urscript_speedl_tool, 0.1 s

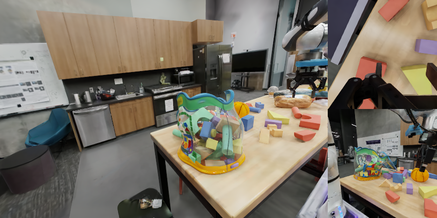R 708 219 674, -12 97 -19, -85 0 53, 67. Camera 400, -3 30 95, 100 10 0

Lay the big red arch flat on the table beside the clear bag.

speedl(in_tool([-0.049, -0.060, 0.010, -0.05, 0.01, 0.13]), a=5)
rq_move(57)
